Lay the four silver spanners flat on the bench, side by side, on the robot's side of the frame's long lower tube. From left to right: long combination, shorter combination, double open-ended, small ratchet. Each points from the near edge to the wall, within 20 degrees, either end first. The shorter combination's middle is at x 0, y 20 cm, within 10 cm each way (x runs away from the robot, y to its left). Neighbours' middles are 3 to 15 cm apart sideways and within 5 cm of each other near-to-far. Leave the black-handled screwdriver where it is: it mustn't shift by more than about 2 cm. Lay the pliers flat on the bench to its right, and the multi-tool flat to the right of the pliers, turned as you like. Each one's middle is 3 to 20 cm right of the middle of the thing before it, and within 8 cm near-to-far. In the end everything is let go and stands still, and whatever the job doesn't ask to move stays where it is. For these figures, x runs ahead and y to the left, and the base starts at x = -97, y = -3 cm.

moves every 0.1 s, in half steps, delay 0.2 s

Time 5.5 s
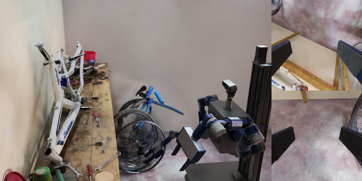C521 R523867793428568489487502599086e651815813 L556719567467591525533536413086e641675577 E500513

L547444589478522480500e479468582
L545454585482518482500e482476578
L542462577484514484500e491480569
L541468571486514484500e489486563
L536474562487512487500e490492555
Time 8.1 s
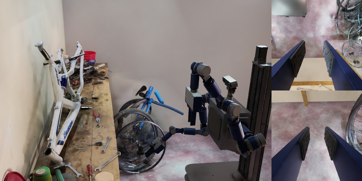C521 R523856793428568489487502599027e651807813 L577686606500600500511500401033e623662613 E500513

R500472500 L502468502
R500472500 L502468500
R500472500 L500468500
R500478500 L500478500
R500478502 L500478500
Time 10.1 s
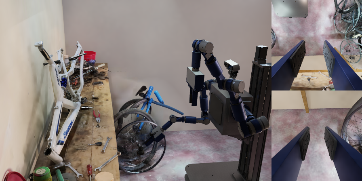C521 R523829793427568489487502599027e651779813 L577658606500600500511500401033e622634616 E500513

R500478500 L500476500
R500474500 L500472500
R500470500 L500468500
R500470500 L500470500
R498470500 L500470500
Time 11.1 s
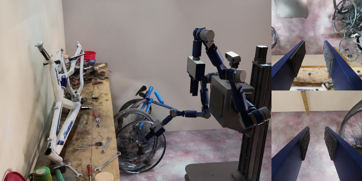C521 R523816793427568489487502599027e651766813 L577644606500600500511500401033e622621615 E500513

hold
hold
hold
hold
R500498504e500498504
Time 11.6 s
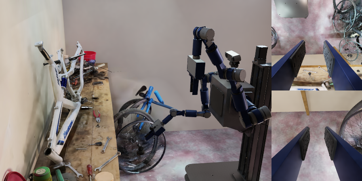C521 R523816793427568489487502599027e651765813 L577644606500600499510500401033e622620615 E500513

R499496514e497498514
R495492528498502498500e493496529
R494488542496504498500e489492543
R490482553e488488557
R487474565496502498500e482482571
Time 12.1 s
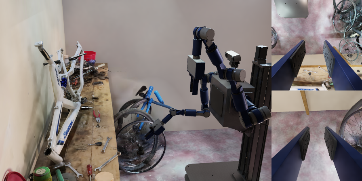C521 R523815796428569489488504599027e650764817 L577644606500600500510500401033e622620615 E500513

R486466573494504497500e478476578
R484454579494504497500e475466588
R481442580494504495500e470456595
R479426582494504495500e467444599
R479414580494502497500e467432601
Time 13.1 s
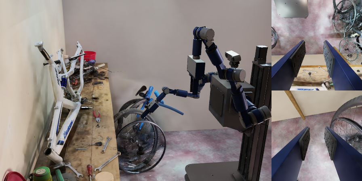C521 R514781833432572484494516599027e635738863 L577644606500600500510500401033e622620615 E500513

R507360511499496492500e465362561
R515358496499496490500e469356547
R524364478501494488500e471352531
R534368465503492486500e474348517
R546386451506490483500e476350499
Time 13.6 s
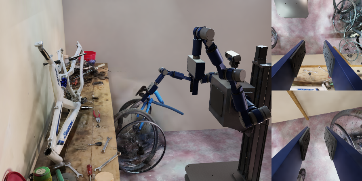C521 R516744836439576480493520598027e626703879 L577644606500600500510500401033e622620615 E500513

R552384449506494485500e485354488
R561398442508494481500e486358476
R565412439510494481500e490366465
R569426437512496481500e495380457
R571438441512498481500e497390451
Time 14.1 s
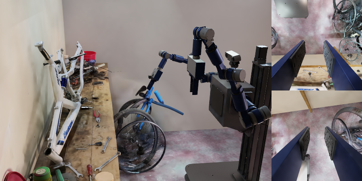C521 R529714822453586480489517598027e622665877 L577644606500600500510500401033e621620615 E500513

R570450443512496481500e500398446
R570460449514498481500e502412444
R565466455514500483500e502424446
R559474460512500485500e503436450
R550482467511500487500e505448456
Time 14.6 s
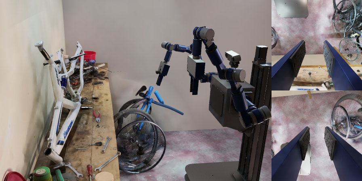C521 R548701807470595489489508599027e621639865 L577644606500600500510500401033e621620615 E500513

R541488476509500491500e504460462
R530490483507500493500e505472474
R515494490e502486484
R506498497e500494496
hold
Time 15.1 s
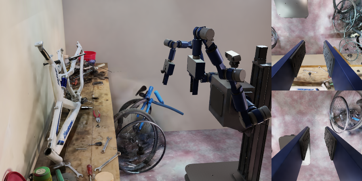C521 R559697800479598496489501599027e622628855 L577644606500600500510500401033e621620615 E500514

hold
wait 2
E500643
E500643
E500599
E500529
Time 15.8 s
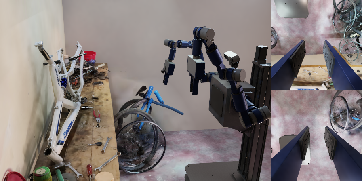C521 R559696800479598497489501599027e622627855 L577644606500600500510500401033e621620615 E500524

hold
hold
B505501500
B510502500
B514503500
B517505500
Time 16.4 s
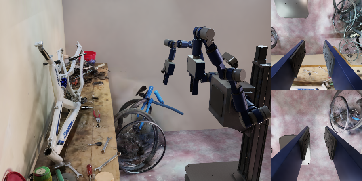C521 R559696800479598497489501599027e621627855 L577644606500600500510500401033e621620615 E500542

B518505500
B518505500
B518505500
B518505500
B518505500
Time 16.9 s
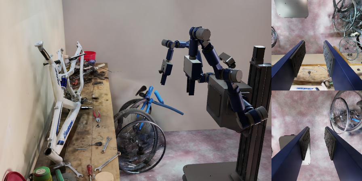C521 R554696798479598497489501599027e617627853 L572644604500600500510500401033e616620613 E500542

B519505500
B519505500
B519506500
B518506500
B518506500
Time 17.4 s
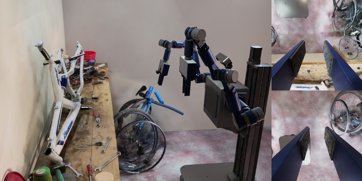C521 R548696796479598497489501599027e611627851 L566644602500600500510500401033e610620611 E500542

B518505500
B518505500
B518505500
B518505500
B519505500
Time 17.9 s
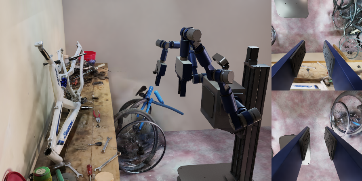C521 R542696794479598497489501599027e605627848 L560644600500600500510500401033e605620609 E500542

B519505500
B519505500
B518505500
B518505500
B518505500
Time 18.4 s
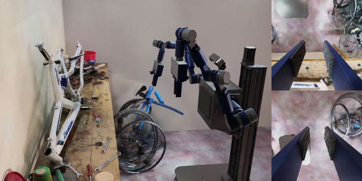C521 R536696791479598497489501599027e599627846 L555644598500600500510500401033e599620607 E500542

B518505500
B518506500
B518506500
B518506500
B519505500
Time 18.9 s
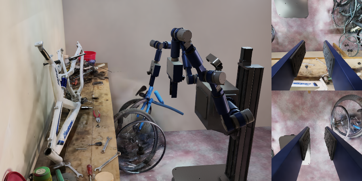C521 R531696789479598497489501599027e593627844 L549644596500600500510500401033e593620605 E500542

B519505500
B519505500
B518505500
B518505500
B518505500
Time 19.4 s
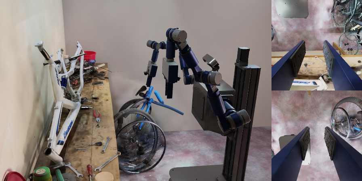C521 R525696787479598497489501599027e588627842 L543644593500600500510500401033e587620602 E500542

B518505500
B518505500
B518505500
B518505500
B518505500
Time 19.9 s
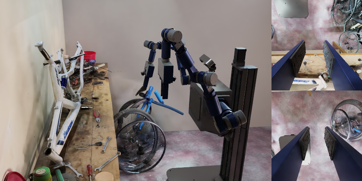C521 R519696785479598497489501599027e582627840 L537644591500600500510500401033e581620600 E500542

B519506500
B519506500
B519506500
B519505500
B518505500
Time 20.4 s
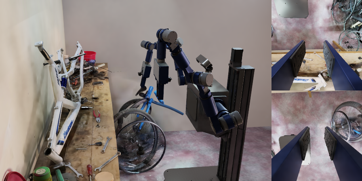C521 R513696782479598497489501599027e576627837 L532644589500600500510500401033e576620598 E500542

B518505500
B518505500
B518505500
B518505500
B518505500
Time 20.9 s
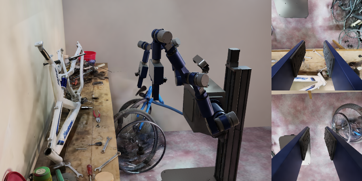C521 R508696780479598497489501599027e570627835 L526644587500600500510500401033e570620596 E500542

B518505500
B518505500
B519505500
B519505500
B519506500
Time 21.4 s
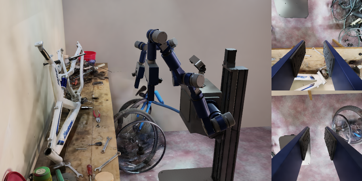C521 R502696778479598497489501599027e565627833 L520644585500600500510500401033e564620593 E500542

B518506500
B518506500
B518505500
B518505500
B518505500
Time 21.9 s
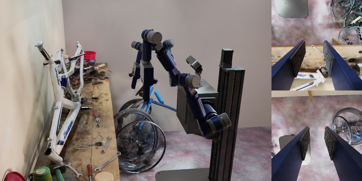C521 R496696776479598497489501599027e559627831 L514644582500600500510500401033e558620591 E500542

B518505500
B518505500
B518505500
B519505500
B519505500
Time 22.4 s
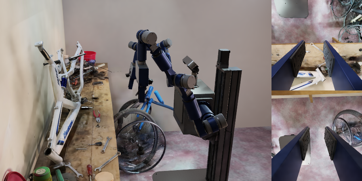C521 R490696774479598497489501599027e553627829 L508644580500600500510500401033e553620589 E500542

B519505500
B518505500
B518505500
B518506500
B518506500
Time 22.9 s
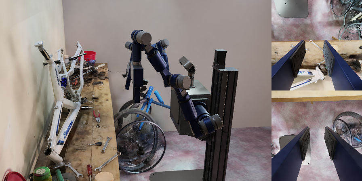C521 R485696772479598497489501599027e547627826 L503644578500600500510500401033e547620587 E500542

B518506500
B518505500
B518505500
B519505500
B519505500
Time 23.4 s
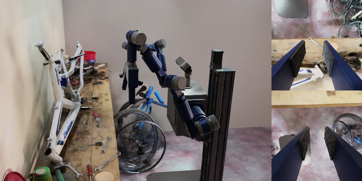C521 R479696769479598497489501599027e541627824 L497644576500600500510500401033e541620585 E500542

B519505500
B518505500
B518505500
B518505500
B518505500
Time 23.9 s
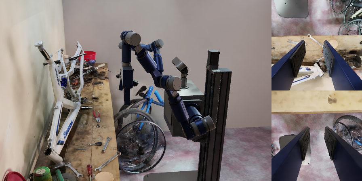C521 R473696767479598497489501599027e536627822 L491644574500600500510500401033e535620582 E500542

B518505500
B518505500
B518505500
B518506500
B519506500
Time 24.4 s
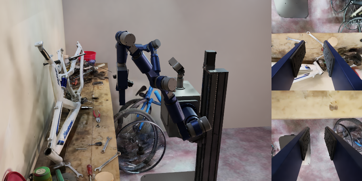C521 R467696765479598497489501599027e530627820 L485644571500600500510500401033e529620580 E500542

B519506500
B519505500
B519505500
B518505500
B518505500
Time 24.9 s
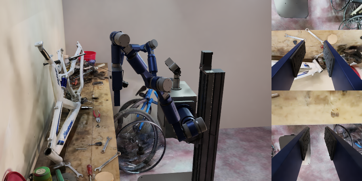C521 R461696763479598497489501599027e524627818 L479644569500600500510500401033e524620578 E500542

B518505500
B518505500
B518505500
B518505500
B518505500
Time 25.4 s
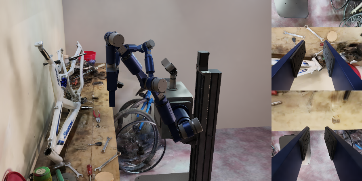C521 R456696761479598497489501599027e518627815 L474644567500600500510500401033e518620576 E500542

B518505500
B518505500
B519506500
B519506500
B519506500
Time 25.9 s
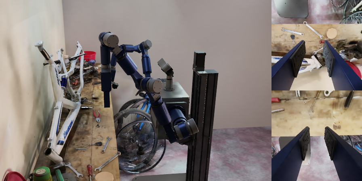C521 R450696758479598497489501599027e513627813 L468644565500600500510500401033e512620574 E500542

B519505500
B518505500
B518505500
B513504500
B508503500
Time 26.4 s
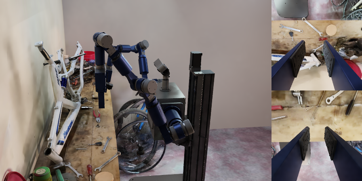C521 R444696756479598497489501599027e507627811 L462644563500600500510500401033e507620571 E500542

hold
hold
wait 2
R498502502502502500500e498498498
R491506505504510500500e497494492
R485510508506518503500e496490485
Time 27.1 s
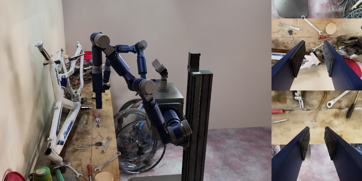C521 R442696755479598497490501599027e504627810 L460644562500600500510500401033e504620570 E500542

R478514514508524505500e494486479
R472518517509530507500e491484473
R470522519511534509500e486482466
R466522520513538511500e484480460
R463522524513540513500e481480456
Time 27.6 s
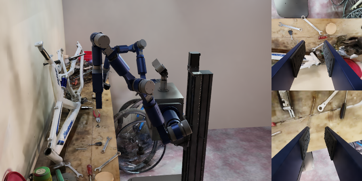C521 R436700758476597508512495599027e502624804 L460644562500600500510500401033e504620570 E500542

R461522524512538517500e481482454
R461522522512538519500e479484451
R462520520512536519500e477486449
R462518518512532521500e477488447
R464516516510530523500e481490452
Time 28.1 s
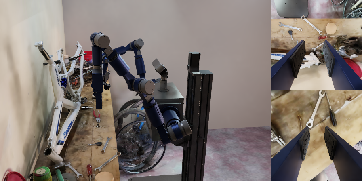C521 R426706764468590529549489586027e497619793 L460644562500600500510500401033e504620570 E500542

R466514515508526523500e483492454
R471512511506520521500e484494458
R475510507504518519500e486496462
R479508504504514515500e487498468
R484506502503508510500e490500477
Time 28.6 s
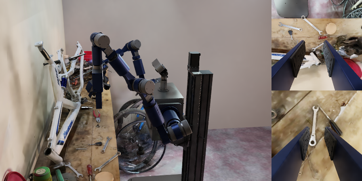C521 R417710768460581544571497570027e493617781 L460644562500600500510500401033e504620570 E500542

R492502501501504506500e495500487
Re498500496
hold
hold
hold
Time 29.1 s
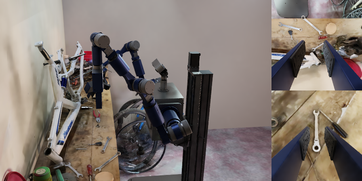C521 R415711769458577548575501566027e491618776 L460644562500600500510500401033e504620570 E500542

hold
R493510505
R489518511
R489522513
R489522511
R489524511
R489522511
R491518509
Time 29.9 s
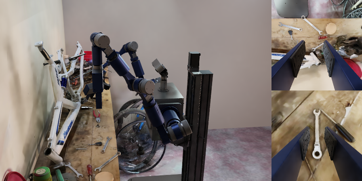C521 R412716771457577548575500566027e488620777 L460644562500600500510500401033e504620570 E500542

R493514509
R493512509
R495510506
R496506504
R498502502500502500474
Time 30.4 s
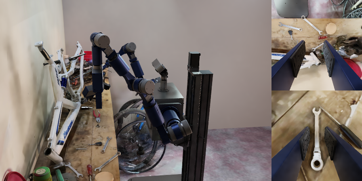C521 R410720774458577548575500566027e485622777 L460644562500600500510500401033e504620570 E500542

R500502500500502500474
R502502500500502500493
R502496498500500500493
R502498498500500500493
R500488500
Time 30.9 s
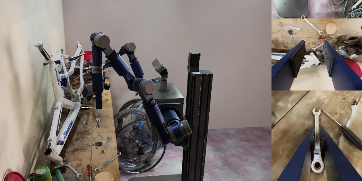C521 R409720774457576549576501565008e485622777 L460644562500600500510500401033e504620570 E500542

R500476500
R500482500
R507484493
R514482485
R514480483
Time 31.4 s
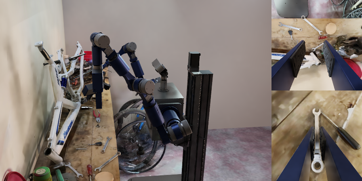C521 R410718774458577549576500565008e487621777 L460644561500600500510500401033e504620570 E500542

R514482483
R514482483
R514482483
R514482485
R507490491
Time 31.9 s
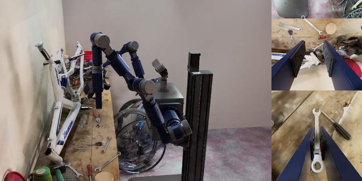C521 R414713770458577548576500565008e489618776 L460644562500600500510500401033e504620570 E500542

R500496498
hold
hold
R520494460500494498493e508488479
R573492385503482494493e530468425
R618500354511476491493e550460385
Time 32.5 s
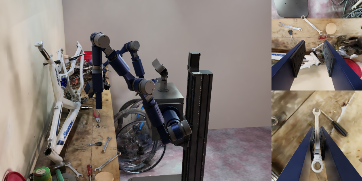C521 R416711766458577548575500566008e491617773 L460644562500600500510500401033e504620570 E500542

R607508399513484489493e543472402
R550506463509494495493e521490456
R509500495
hold
hold
